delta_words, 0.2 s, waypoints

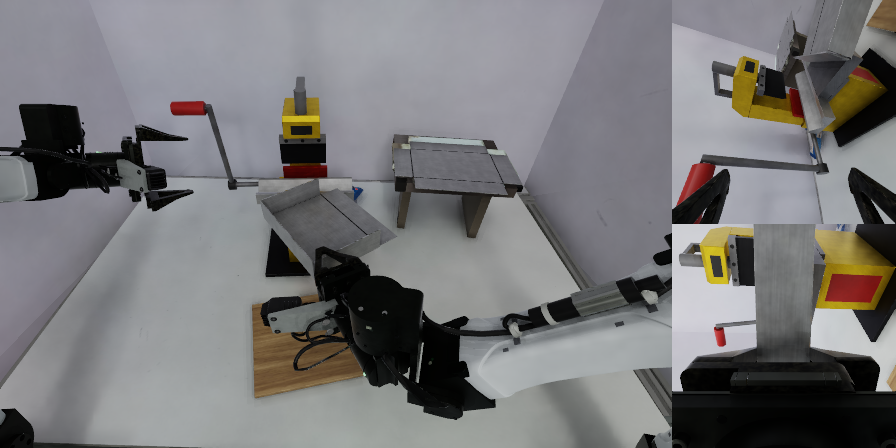R -14 383 343, -41 11 90, 9 99 -8, 40. L -274 327 526, 87 21 45, -4 93 -35, 94. Camera 589, 1 66 75, 100 -1 0

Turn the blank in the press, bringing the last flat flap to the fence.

R right 13 up 42 away 10 tipaway 3 ccw 19 tipleft 5 close 4 L right 27 down 28 near 35 tipaway 9 cw 4 tipright 1 open 1
